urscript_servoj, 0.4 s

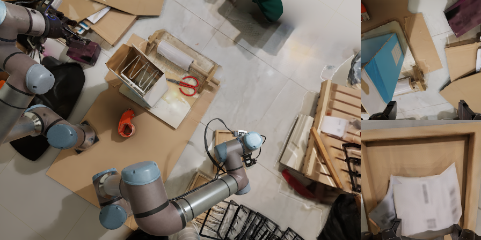R joints 74 -55 87 -116 -104 117, 641 -338 49, -18 -20 -96, 74 -67 0, 70. L joints 109 -114 107 -111 -99 17, 372 450 427, 49 1 -87, -3 100 0, 88. Camera 453 -96 1204, 5 7 -100, 82 -57 0
servoj([1.2851, -0.9515, 1.5152, -2.0205, -1.8121, 2.0406]) # right
rq_move(52) # right
servoj([1.9083, -1.9880, 1.8710, -1.9364, -1.7205, 0.2883]) # left
rq_move(0) # left

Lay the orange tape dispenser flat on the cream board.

servoj([1.2872, -0.9489, 1.5180, -2.0228, -1.8199, 2.0437]) # right
rq_move(0) # right
